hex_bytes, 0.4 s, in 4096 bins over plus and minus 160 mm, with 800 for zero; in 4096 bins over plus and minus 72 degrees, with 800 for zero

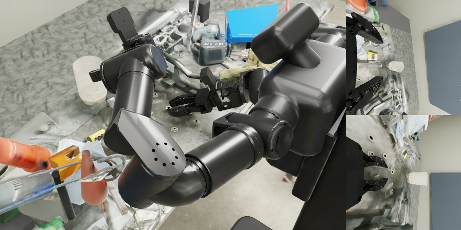R -2 963 1025, -90 41 14, 16 0 99, 36. L -179 646 853, -54 59 60, 74 0 67, 105. Camera 1005, 0 70 72, 100 0 0

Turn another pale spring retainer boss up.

81A8BE83D7CB802812A4C800800800800800800000
